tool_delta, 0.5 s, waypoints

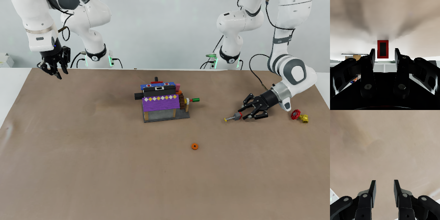R -390 601 624, -1 100 -1, -50 -1 -87, 32. L 398 822 603, -81 51 -29, 33 0 -94, 40. Camera 853, 2 80 60, 100 -3 0

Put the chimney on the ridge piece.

R499498500500500500499 L497497499500500500499
